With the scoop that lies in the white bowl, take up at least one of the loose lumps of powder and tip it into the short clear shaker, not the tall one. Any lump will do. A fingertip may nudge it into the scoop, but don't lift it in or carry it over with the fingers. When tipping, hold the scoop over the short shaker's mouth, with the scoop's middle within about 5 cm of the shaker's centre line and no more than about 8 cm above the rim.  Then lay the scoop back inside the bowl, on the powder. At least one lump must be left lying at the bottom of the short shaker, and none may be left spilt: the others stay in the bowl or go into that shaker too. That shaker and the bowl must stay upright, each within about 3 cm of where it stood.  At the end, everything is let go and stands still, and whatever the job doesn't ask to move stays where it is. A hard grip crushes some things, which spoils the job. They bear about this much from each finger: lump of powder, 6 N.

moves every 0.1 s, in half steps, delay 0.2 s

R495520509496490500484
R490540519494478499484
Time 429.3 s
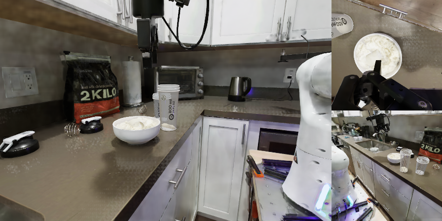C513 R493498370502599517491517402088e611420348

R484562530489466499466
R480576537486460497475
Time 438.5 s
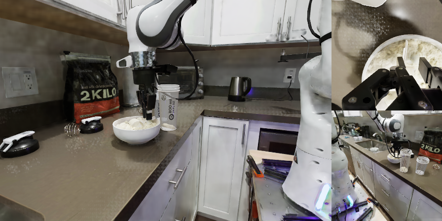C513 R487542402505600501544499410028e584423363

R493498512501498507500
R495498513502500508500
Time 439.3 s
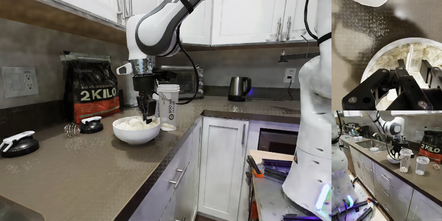C513 R487547403506600501544498410028e581424364

R498486508502500508500
R499486506502500508500
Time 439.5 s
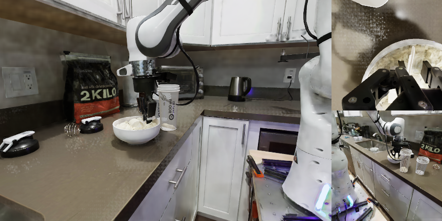C513 R487548403506600501544498410028e580424365

R499486506502500508500
R499486506502500508500
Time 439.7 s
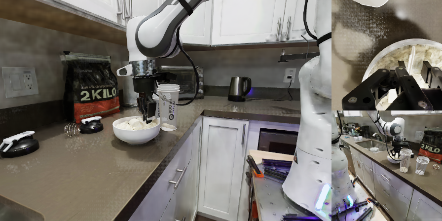C513 R487548403506600501544498410028e580424365

R501484507501500507500
R501484507501500507500
R502484505502500505500
R501484503
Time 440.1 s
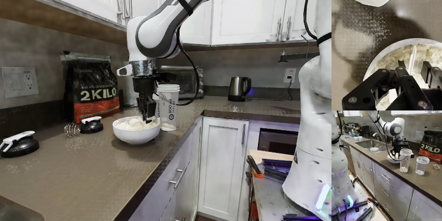C513 R487548404506600501544498410028e580424365

R502486501
R502486501
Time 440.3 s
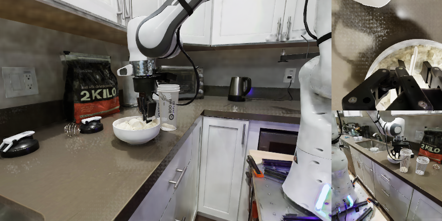C513 R487548404505600501544499410028e580424365

R502486501
R502484501502500505473
R502484501502500505473
R502484501502500505476
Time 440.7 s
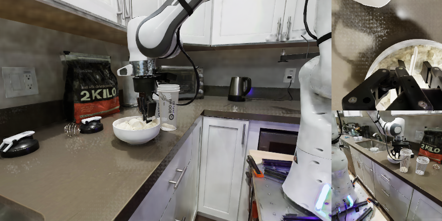C513 R487548404505600501544499410026e580424365

R503486499500500504485
R504470500500500504494
